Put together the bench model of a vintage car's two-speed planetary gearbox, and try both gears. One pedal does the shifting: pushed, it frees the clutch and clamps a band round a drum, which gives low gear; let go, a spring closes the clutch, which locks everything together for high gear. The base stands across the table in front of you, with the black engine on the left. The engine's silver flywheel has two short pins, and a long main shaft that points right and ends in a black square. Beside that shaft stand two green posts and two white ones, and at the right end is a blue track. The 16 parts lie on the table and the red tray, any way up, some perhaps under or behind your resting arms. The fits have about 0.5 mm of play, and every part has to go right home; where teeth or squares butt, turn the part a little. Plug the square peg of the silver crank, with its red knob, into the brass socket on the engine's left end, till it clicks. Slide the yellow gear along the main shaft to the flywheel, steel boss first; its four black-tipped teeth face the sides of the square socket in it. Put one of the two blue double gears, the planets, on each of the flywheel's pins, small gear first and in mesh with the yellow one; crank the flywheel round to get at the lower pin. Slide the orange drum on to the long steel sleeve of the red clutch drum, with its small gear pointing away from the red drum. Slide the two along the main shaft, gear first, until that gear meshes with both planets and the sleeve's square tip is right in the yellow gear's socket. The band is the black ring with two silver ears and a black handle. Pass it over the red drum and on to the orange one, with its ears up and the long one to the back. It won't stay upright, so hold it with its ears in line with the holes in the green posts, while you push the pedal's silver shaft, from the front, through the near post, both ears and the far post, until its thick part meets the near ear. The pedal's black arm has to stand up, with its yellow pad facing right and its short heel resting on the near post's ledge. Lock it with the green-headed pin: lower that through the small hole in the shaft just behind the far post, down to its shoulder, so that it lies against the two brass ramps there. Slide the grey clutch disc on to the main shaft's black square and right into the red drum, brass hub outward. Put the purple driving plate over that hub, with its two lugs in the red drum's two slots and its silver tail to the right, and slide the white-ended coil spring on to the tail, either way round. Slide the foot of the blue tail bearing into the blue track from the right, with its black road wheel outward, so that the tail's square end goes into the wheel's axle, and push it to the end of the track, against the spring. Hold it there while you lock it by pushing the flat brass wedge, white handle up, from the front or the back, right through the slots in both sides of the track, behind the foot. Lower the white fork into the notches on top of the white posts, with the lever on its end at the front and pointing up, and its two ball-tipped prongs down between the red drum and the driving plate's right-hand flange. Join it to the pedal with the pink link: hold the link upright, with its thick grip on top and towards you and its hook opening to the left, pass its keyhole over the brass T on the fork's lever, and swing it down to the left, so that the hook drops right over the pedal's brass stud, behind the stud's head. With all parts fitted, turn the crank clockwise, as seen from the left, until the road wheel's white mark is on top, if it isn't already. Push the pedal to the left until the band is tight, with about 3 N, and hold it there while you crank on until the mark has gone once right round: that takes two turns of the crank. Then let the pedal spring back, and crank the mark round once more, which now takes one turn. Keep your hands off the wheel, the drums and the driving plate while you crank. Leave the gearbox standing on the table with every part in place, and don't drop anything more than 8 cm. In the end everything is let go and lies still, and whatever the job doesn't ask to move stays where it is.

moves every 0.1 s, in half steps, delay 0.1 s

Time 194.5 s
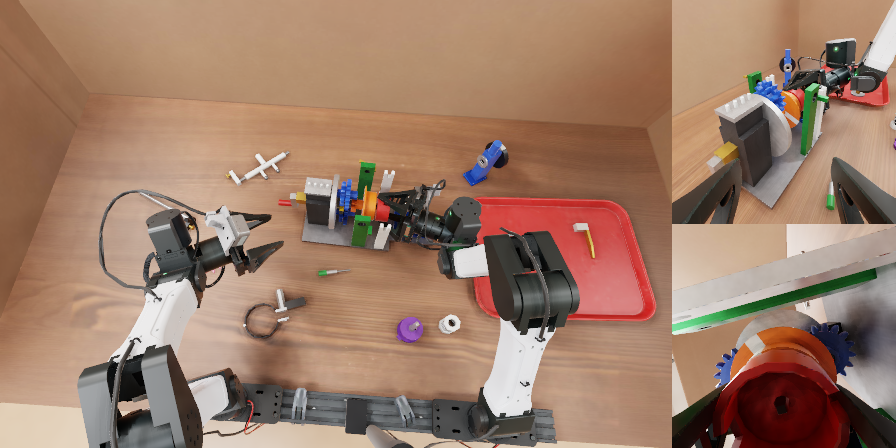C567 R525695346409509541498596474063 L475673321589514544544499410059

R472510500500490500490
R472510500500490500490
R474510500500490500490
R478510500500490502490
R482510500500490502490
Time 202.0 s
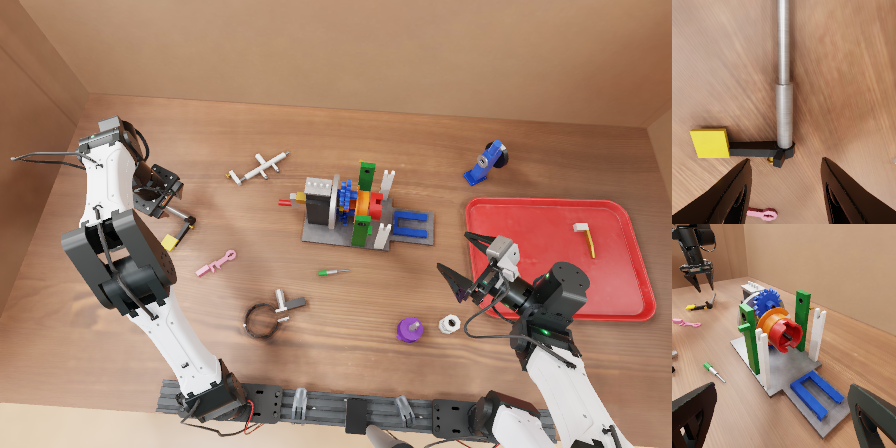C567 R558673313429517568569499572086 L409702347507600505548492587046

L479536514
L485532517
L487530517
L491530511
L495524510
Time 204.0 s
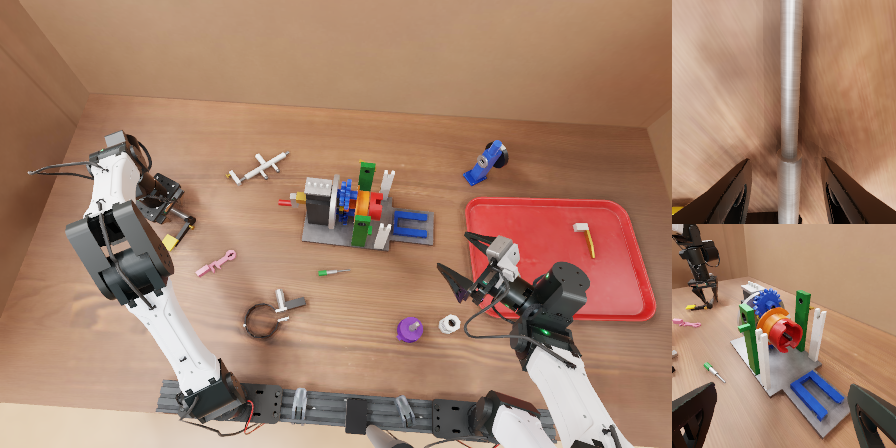C567 R558673313429517568569499572086 L404717351506600507547491588046

L502504498
L502500498
L502498498
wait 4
L502498498500500500460
L500498498500500500460
L500496500502498500483
L500496500500498500492
L500496500500498500492
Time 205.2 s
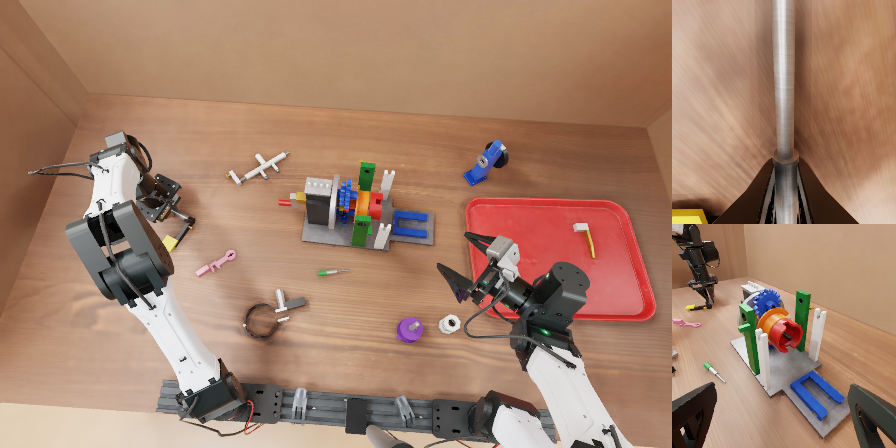C567 R558673313429517568569499572086 L404717350506600507547491588015

L500496500500498500492
L500496500
L500496500
L500496500
L500496500
L500496500
L500496500
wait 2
R491492493509494487460 L500466500
R483484483516488475460 L500436500
R485476489522488474460 L497438506
R488458499533488467478 L503422516510500501490
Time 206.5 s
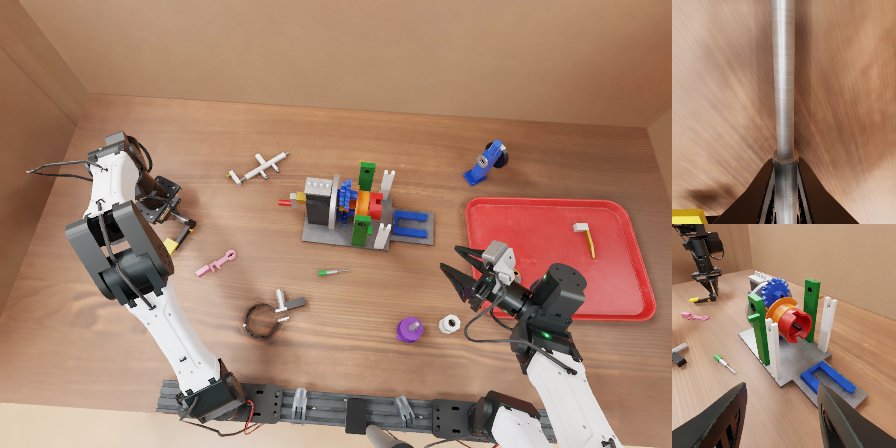C567 R556675310428522565567500574041 L405715347509600501547495588015

R488456503533488465489 L521408510510500499490
R486456501535486463500 L531394509512498499490
R486456503537486463500 L549398510514498497490
R486458501537486461500 L565410505513498493490
R486458501535488461500 L576426494509498489490
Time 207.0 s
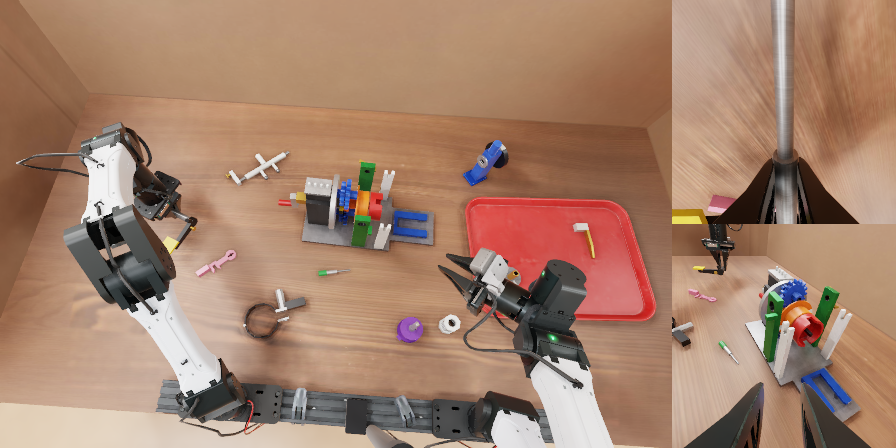C567 R552672306426528561558482579025 L411705345512599499546496589015

R488456501537488461500 L585442479503496486490
R488456501537488461500 L586450475499496484490
R488458501535486463500 L586452475498496482490
R488458501535486463500 L586450475500496482490
R486458501535486463500 L588448475500494482490
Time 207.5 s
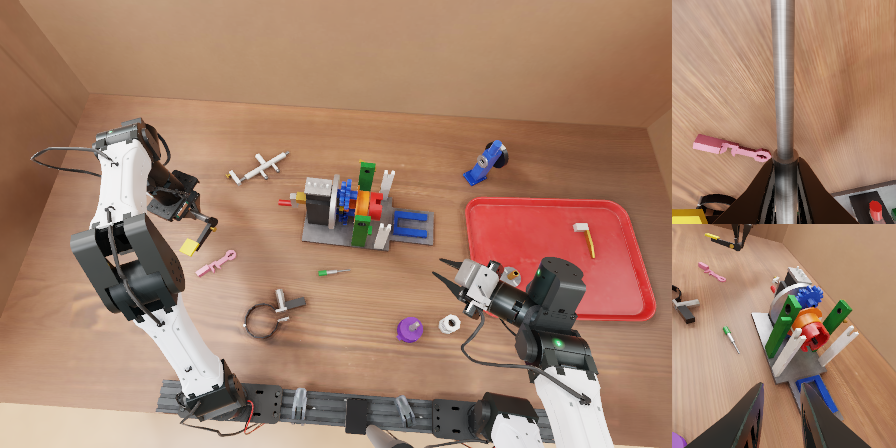C567 R549669303426534558547464581025 L425698340520598496544495590015

R486458501535486463500 L588448473501494484490
R488458501533488463500 L590448472501494484490
R488458501533488463500 L590450470498494482490
R488458499533488463500 L590452470498494480490
R488458499533488463500 L588454471498494480490
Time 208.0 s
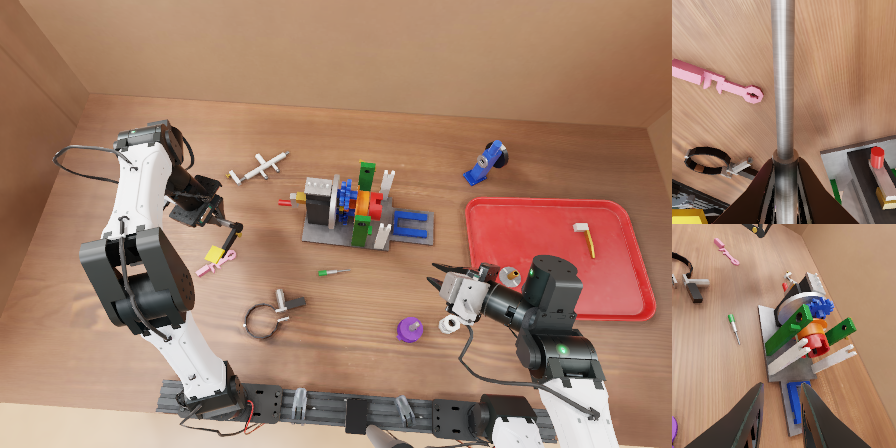C567 R544665299428543555527445579025 L443690332530595491542495591015

R488460499531488465500 L590454470498494480490
R490460501531490465500 L590452468498494480490
R490460501531490465500 L592452468498494480490
R490458501531490465500 L591454466496492478490
R490458501529490465500 L591454466496492478490
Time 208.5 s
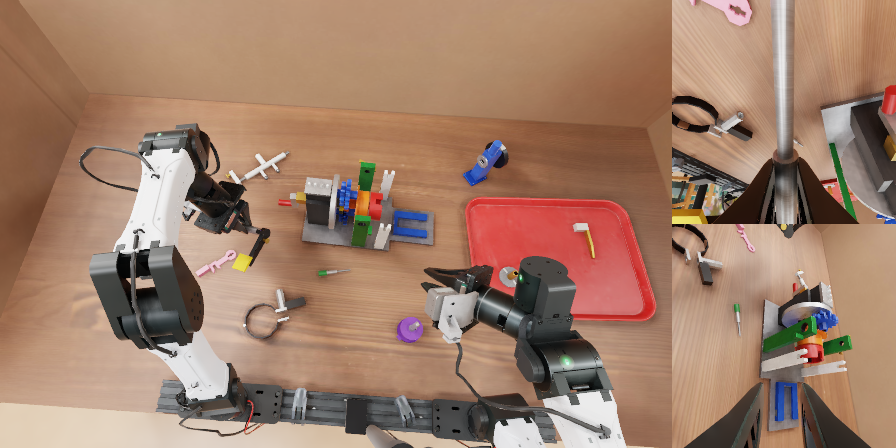C567 R541662296432550553508432573025 L459684326540591487540496592015

R490458501529490465500 L591454464494492478490
R490458501531490465500 L591454464494492478490
R490458501531490467500 L591454464494492478490
R490458499529490467500 L591454462494492476490
R492458499529492467500 L591452462494492476490
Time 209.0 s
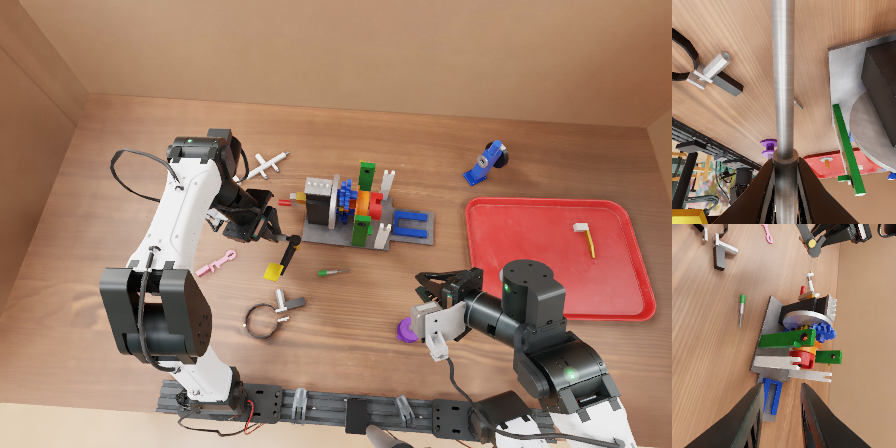C567 R537658293437557553486425564025 L476679319549586483537497593015

R492458501529492467500 L591452464494492476490
R492458503529492467500 L591452464494492476490
R492458503529492467500 L591454466494492476490
R492458503529492467500 L589454464492492477490
R492460503529492467500 L589454464492492475490
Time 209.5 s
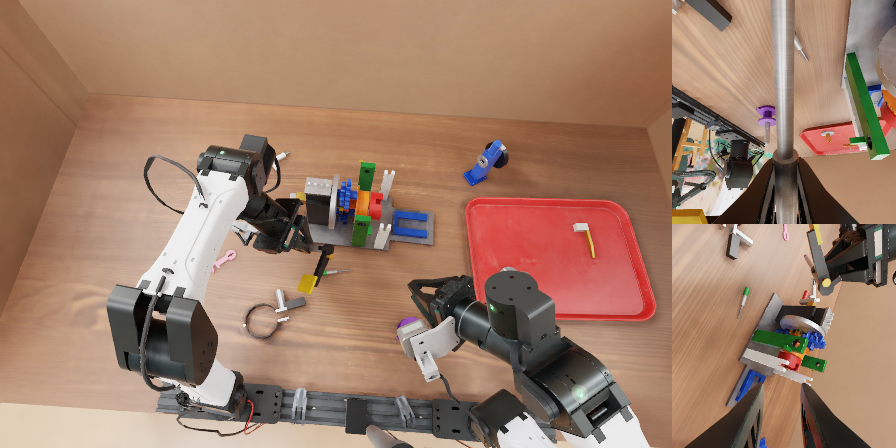C567 R533654288442561554466422552025 L492673311557580480535498594015

R490462505529494467500 L589452462490492475490
R491462507527494468500 L589452460488492475490
R493460507528494472500 L585452461488492477490
R495462510526496474500 L573456464488492479490
R497464508522498478500 L562458469488492481490
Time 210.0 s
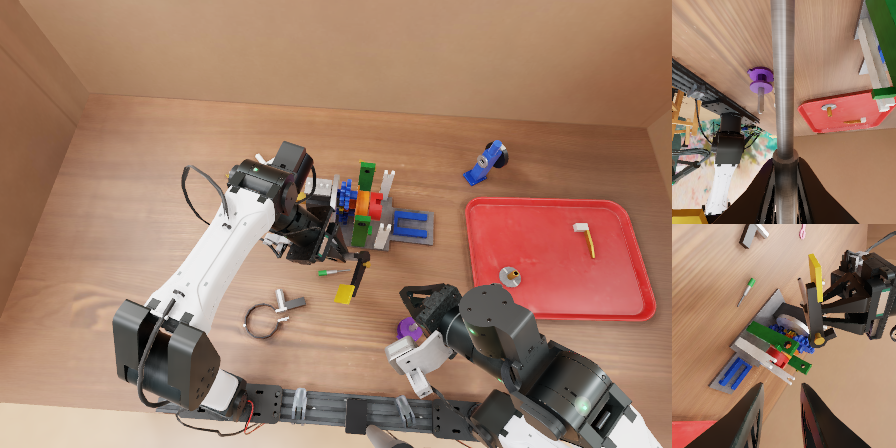C567 R530650285449565556447425539025 L509668305566572479533498594015

R495466510521498482500 L550464474491494483490
R497468510519498486500 L542466476493496485490
R497470508517498489500 L534470477493498487490
R497472510513500491500 L527472482495498488490
R495470508513498489500 L517476487497500488490
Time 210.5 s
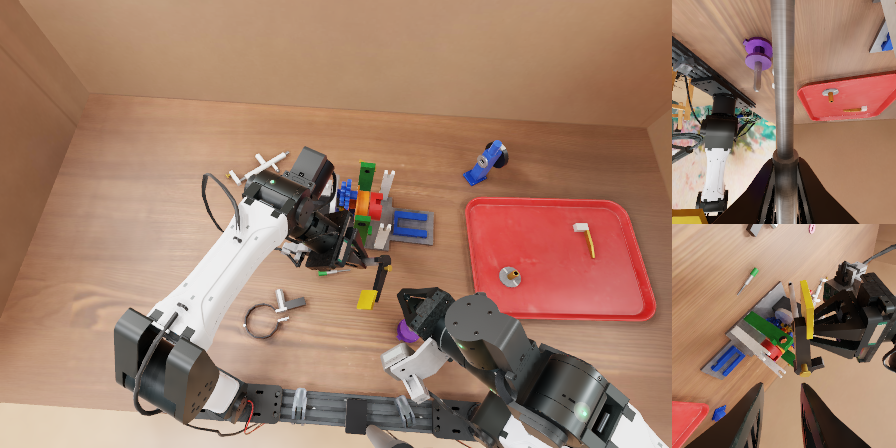C567 R529649284453566559439428532025 L516665302570568478530501596015

R490468505515496487500 L511478489499500490490
R488464503519494484500 L509478491501502490490
R488464503519494484500 L509478491503502490490
R490464505519496482500 L511478491503502490490
R495468506517498489500 L509482491501502492490
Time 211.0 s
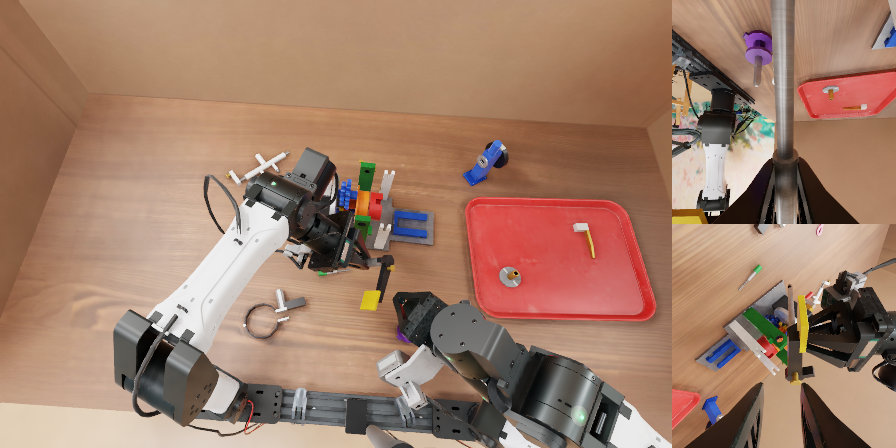C567 R527647283457567560431433526025 L518664301571567478529501596015

R497470510514500495500 L505488494
R499476512512502497500 L502496498
R497476510510500497500
R497476510508500499500
R497476508508500499500
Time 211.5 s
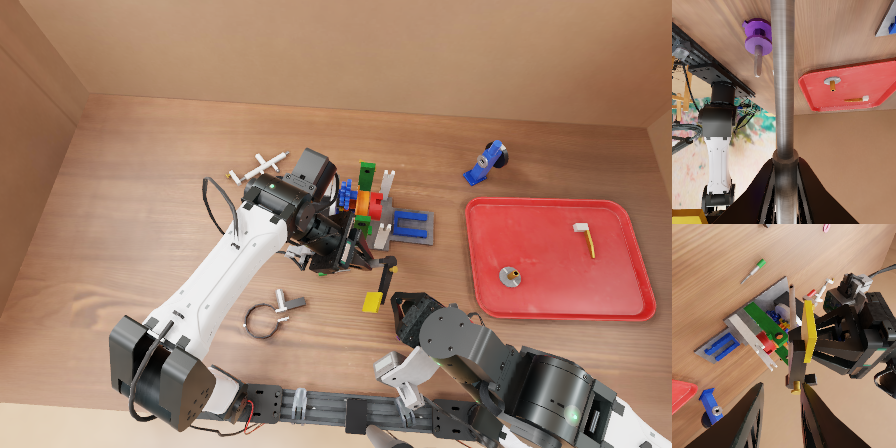C567 R526647283460568562427436523025 L519662300573564477529501596015

R497482506506500499500
R498488504
R498494502
R500498502
hold
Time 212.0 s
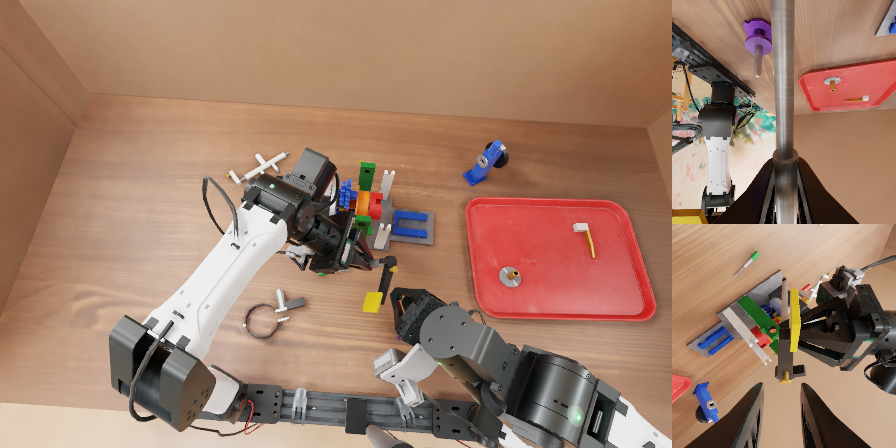C567 R526644284460566564427435521025 L519662300573564477529501596015

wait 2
R491514513498500496500
R484522523498502494500
R480528528495500492500
R488522519496500494500
R489522515
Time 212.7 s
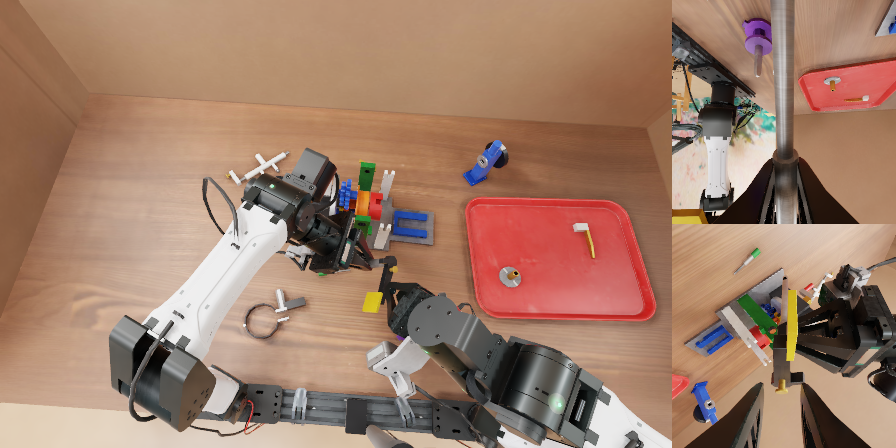C567 R524646287462567564425437522025 L519662300573564477529501596015

R491516513
R491522513
R491532511
R493536507494498497500
R492538505494498495500
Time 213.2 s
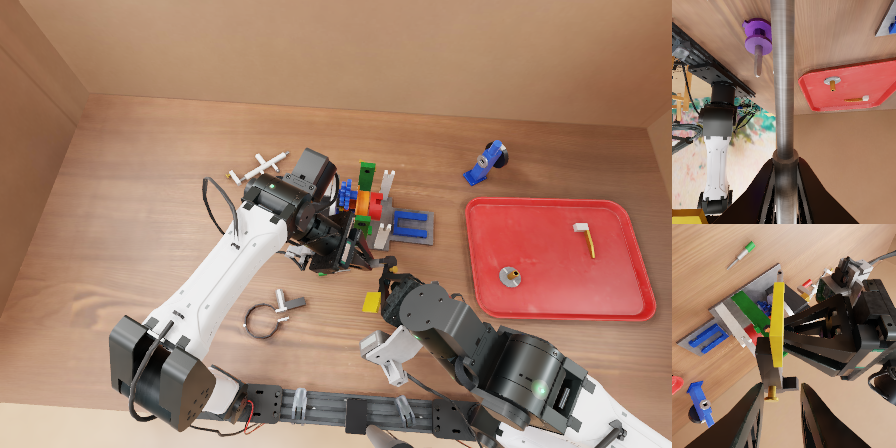C567 R522647290463566565425437522025 L519662300573564477529501596015

R495538506494498497500
R495540508494498497500
R496538504492498497500
R496538498492498497500 L504496498
R496536496492496497500 L504496498
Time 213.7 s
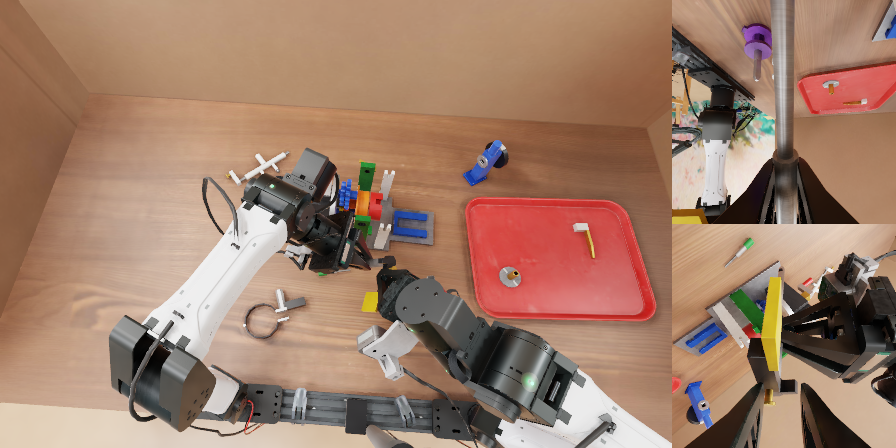C567 R522648292464566566425437522025 L518662301572566478529500596015

R496536496492496497500 L504496498
R496534496492496497500 L504494498
R496534496492498497500 L504494498
R496532494492498497500 L506492498498502494490
R498528494492498497500 L508490495497502492490
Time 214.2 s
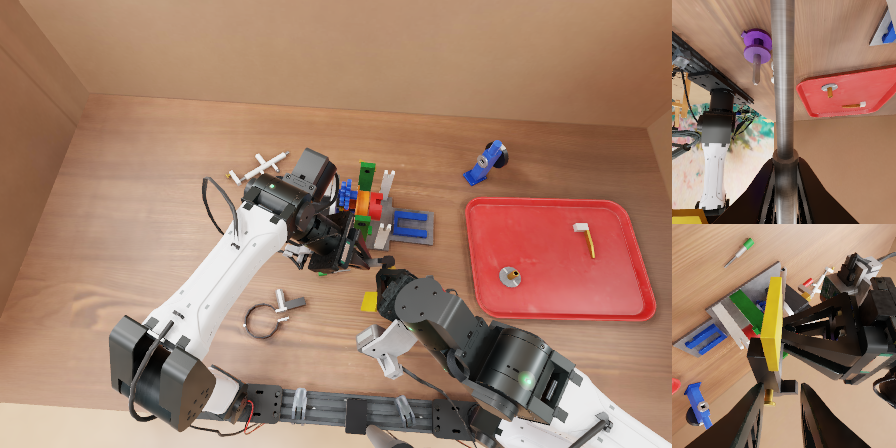C567 R521649293464566566425437521025 L518663301571567479528500596015

R498528494492498497500 L508490495497502492490
R497520492494498497500 L508490495497502492490
R499512490494498497500 L508490495497502492490
R499506490496498498500 L506492496498502494490
R501498490 L506492496498502494490
R501494490498500498500 L504494498
R501490488500500498500
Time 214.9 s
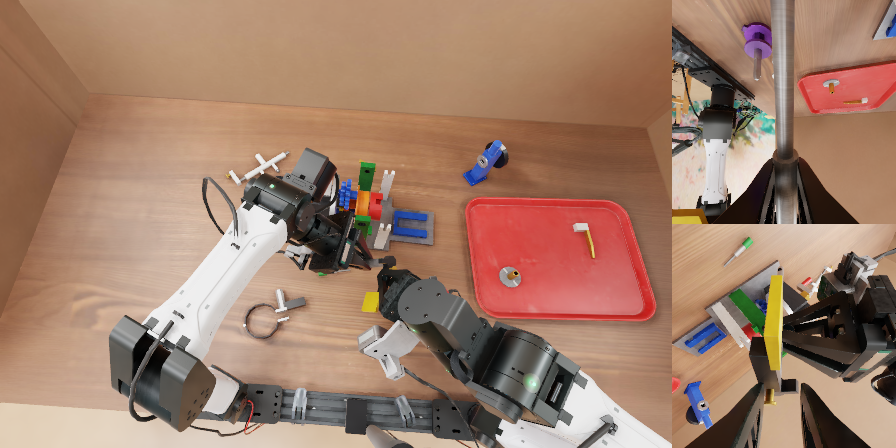C567 R522647292463565566426437521025 L518662300573565478529500596015

R499494490
R499498492 L498504502
R498500494 L496506504
R498500494 L496506504
R498500494 L496506504
R498500494 L496506504
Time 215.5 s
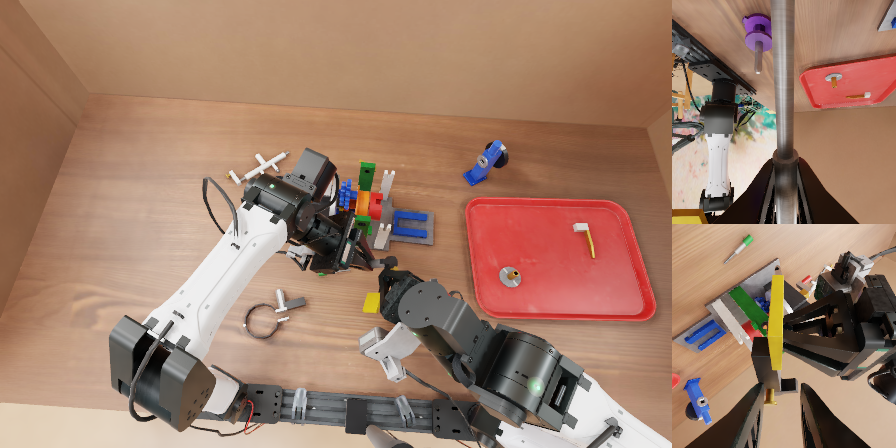C567 R522646292464565567425437521025 L519661300574563477530500595015

R498500494 L496506504
R496498496 L496506504
R496498496 L496506504
R496498496 L496506504
R496498496 L496506504
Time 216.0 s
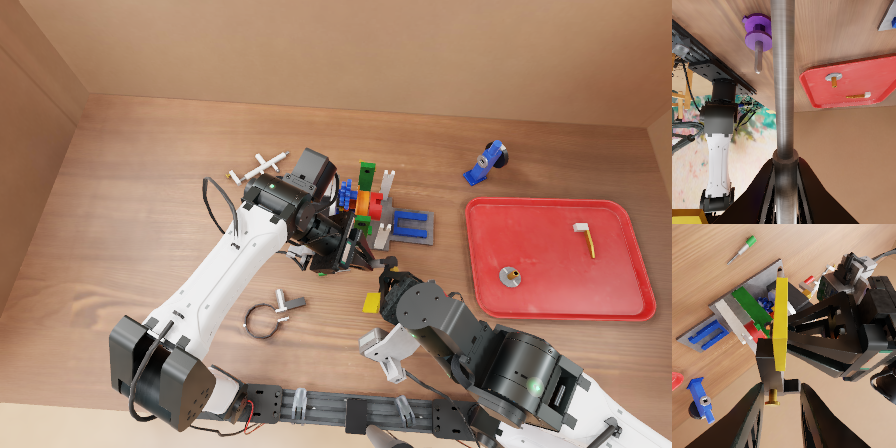C567 R522647291465566567425438522025 L519661300574563477530500595015

R498498498 L496506504
L498504502
L498504502
R500500498500498502510 L498504502
R504502498502500502510 L498504502
R508504499502500500505 L498502502
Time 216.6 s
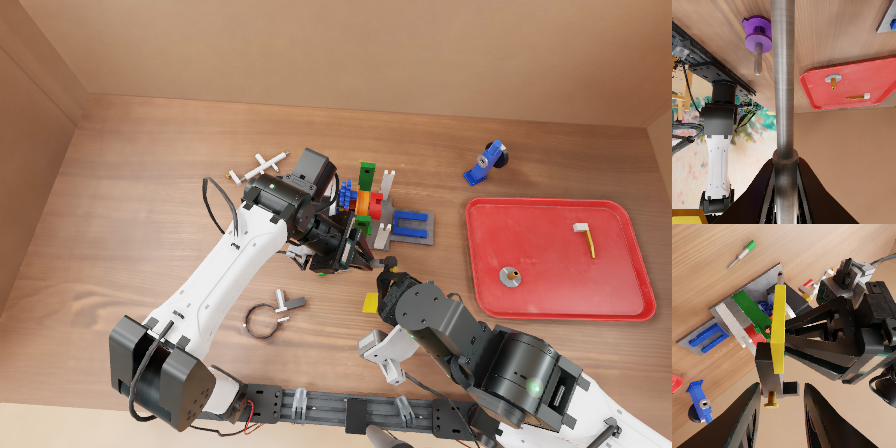C567 R522647290464566565425438521032 L519661300574564477530500595015

R514506501504502498500
R514510505506504498500 L498502502
R513512509506504498500
R511514511506504498500 L498502502
R511514511506504496500
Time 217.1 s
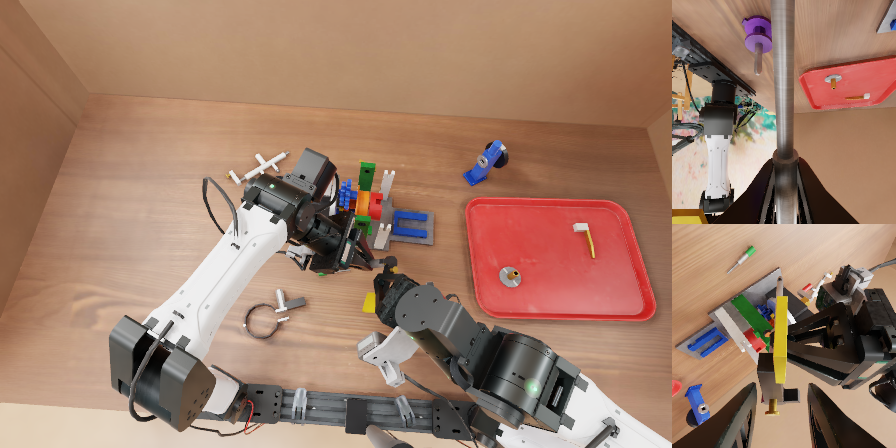C567 R521648290462566565425437521034 L519661300574564477530500595015

R511516513504504496500
R511516515504506496500
R511514511504504496500
R513512511503504494500
R513512511503504494500
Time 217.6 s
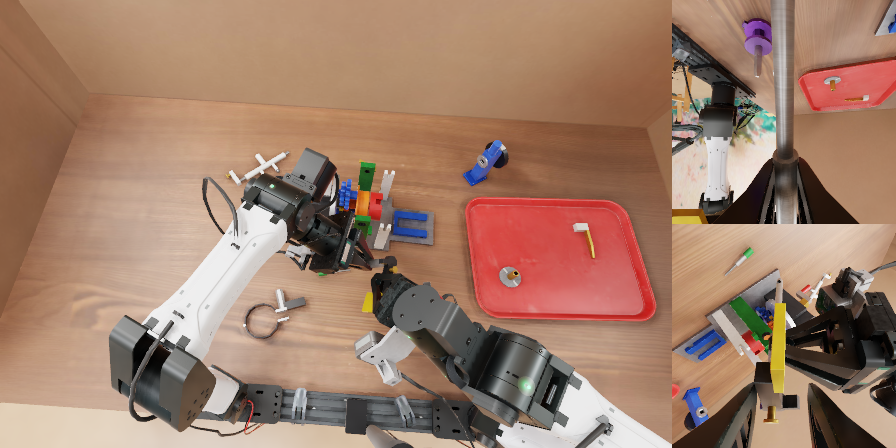C567 R520649290462566565426436521034 L519662300573564477530500596015

R513510511503506494500
R513510511503506494500
R513510511503504494500
R513508509504504496500
R511504509504504496500
R508498505
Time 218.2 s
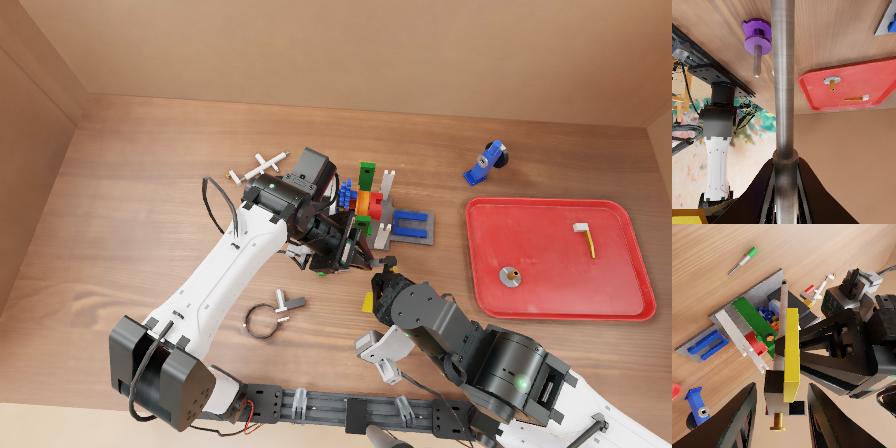C567 R521651291463567565425438521034 L519662300573564477530500596015

R506496505
R504496504
R504498502
hold
hold
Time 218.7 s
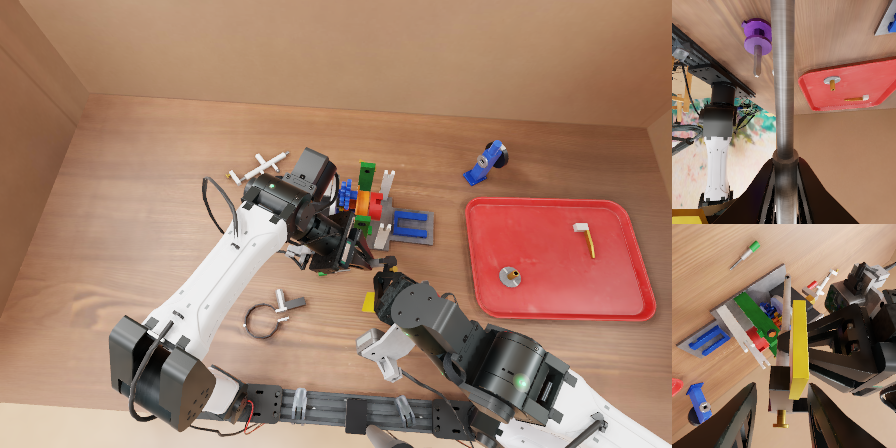C567 R522651292465566566424438521034 L519662300573564477530500596015

hold
R498502500500498504491
R496504500499496506491
R494508499497494506495
R490510497495490506500
R489508493494490504500
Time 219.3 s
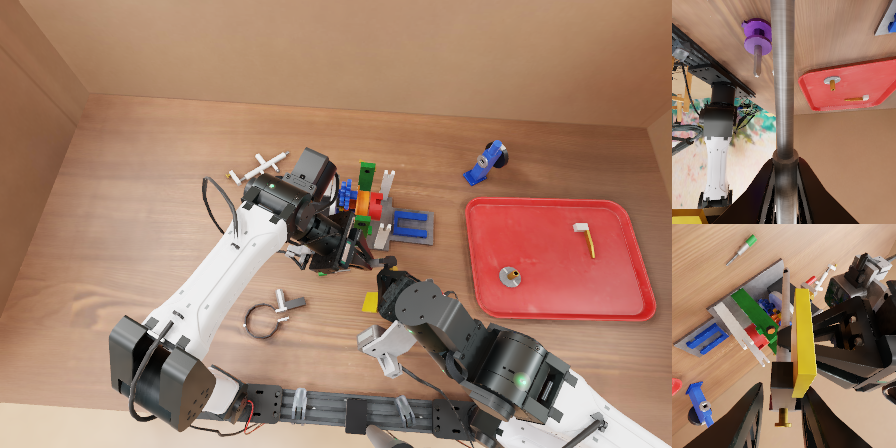C567 R522651293464565567426437521026 L519662300573564477530500596015

R489506491494490504500
R491502491494492504500
R491502491496494502500
R491502491496494502500
R491502491496494502500
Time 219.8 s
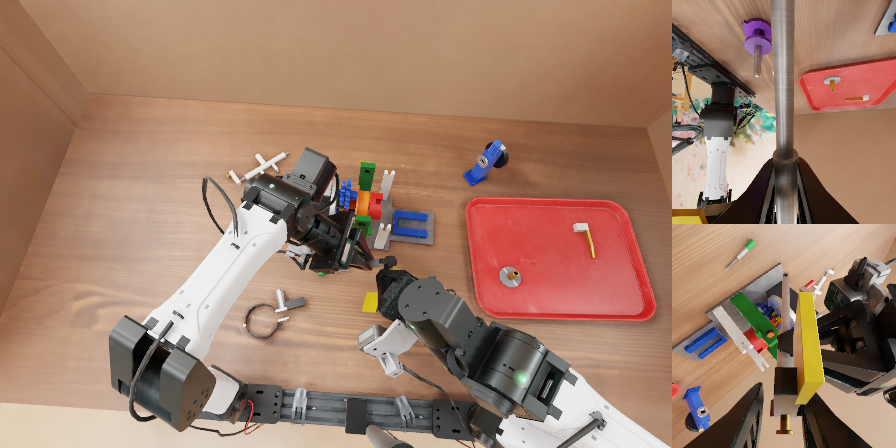C567 R522652293462565566426436520026 L519662300573564477530500596015

R493502493496496502500
R496500494
R498500496
hold
hold
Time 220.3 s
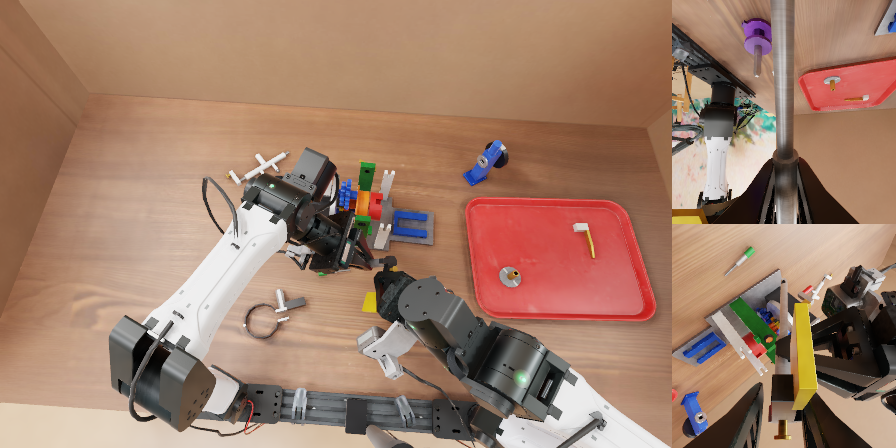C567 R521652293460565564426435520026 L519662300573564477530500596015

hold
R500498500500500500474
R500498500500500500474
R500498500502500500486
R500498500502500500487
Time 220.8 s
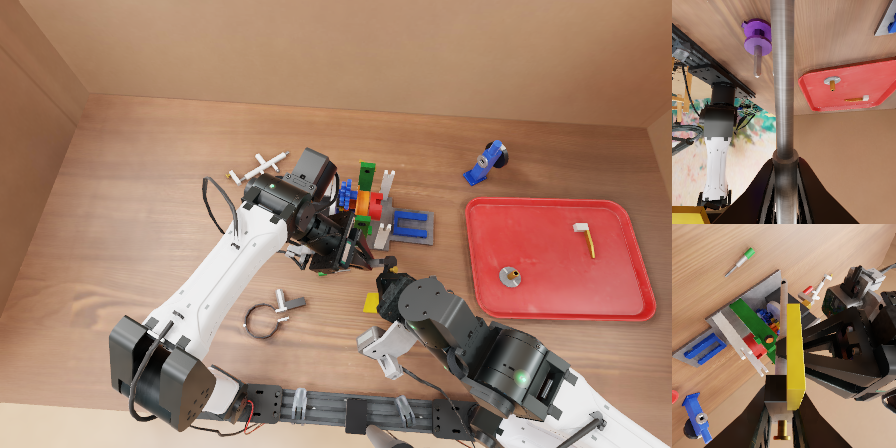C567 R521652292460566564427435521014 L519662300573565477530500596015

R502498500502500500487
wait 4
R500500500500500500514
R500500500500500500511
R500500500500500500508
R498504502
R498506502
R498506502
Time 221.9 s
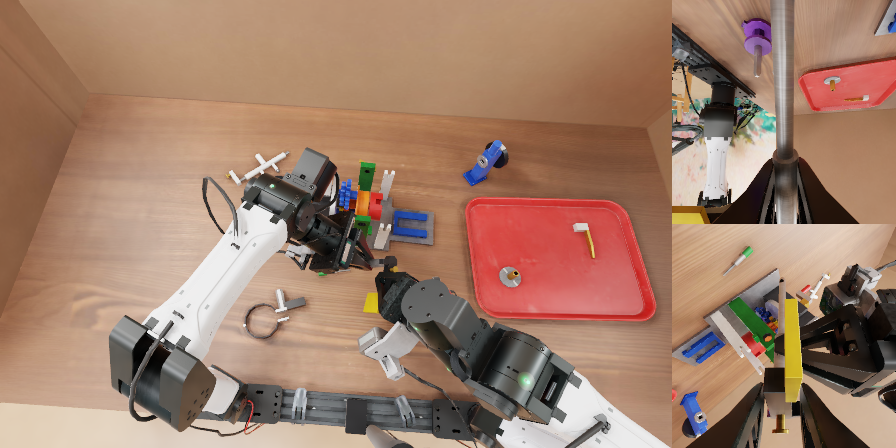C567 R521651292459565565427435520024 L519662300573564477530500596015

R498506502
R498506502
R498504504
R501504506
R503502508
R503498510
R501498508
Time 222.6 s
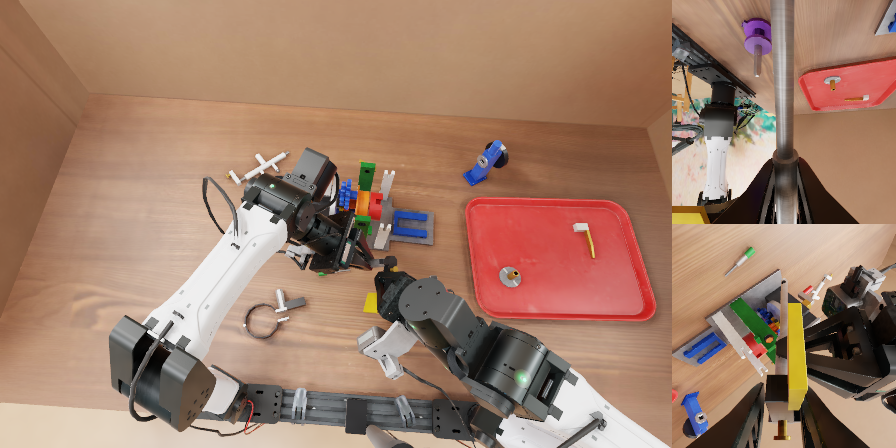C567 R521652293460566564426436520024 L519662300573564477530500596015

R499498506
R498496504
R498496504
R498496504
R498496504
hold
